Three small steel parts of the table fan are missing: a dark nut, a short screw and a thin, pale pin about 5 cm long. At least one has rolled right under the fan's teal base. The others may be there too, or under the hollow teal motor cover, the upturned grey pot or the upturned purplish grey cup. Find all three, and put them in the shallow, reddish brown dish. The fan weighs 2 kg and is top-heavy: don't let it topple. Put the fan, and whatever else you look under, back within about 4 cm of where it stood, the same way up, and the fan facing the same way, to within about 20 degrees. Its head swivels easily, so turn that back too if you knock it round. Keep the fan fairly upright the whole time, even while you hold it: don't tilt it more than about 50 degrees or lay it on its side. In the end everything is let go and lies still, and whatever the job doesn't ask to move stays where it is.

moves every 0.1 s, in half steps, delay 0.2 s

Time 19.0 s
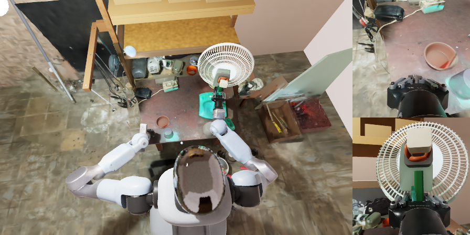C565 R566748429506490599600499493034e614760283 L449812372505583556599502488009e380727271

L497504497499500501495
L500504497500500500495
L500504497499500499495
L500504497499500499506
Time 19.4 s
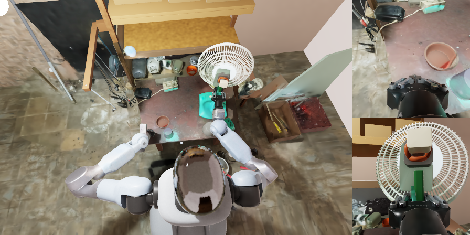C565 R566748429506490599600499493034e614760283 L449812372505583556599503488005e380727271

hold
hold
hold
hold
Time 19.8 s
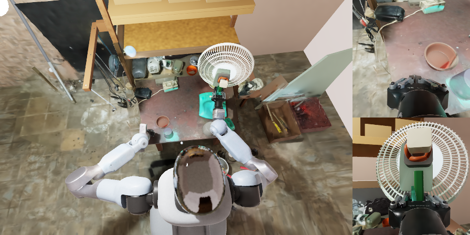C565 R566748429506490599600499493034e614760283 L449812372505583556599502488006e380727271

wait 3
L506478503
L511452505
L539430526495492487500
L558420543492486473500
L573442557490482464500e522516556
L567470560486478462500e525518559
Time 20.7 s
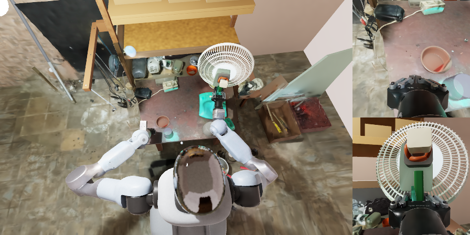C565 R566748429506490599600499493034e614760283 L454804373508586550600495492006e380727274

L567488554483476460500
L567494554483476460500
L545524545489484473500
L528550537495490485500
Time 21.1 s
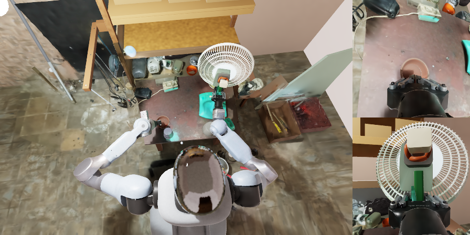C565 R566748429506490599600499493034e614760283 L470799382527587542594466509006e386732284

L510558515497494494500
L503548506e504504507
L500522503500500500514e497490509
L499502504500500500510
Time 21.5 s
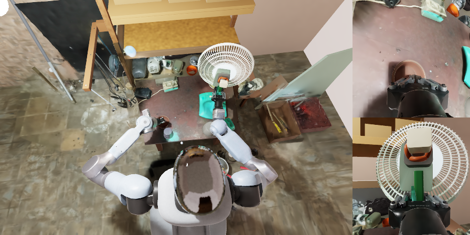C565 R566748429506490599600499493034e614760283 L475807388533585540589457517006e391738287

L495496506501498501507
L493500504
L493498504
L493498504
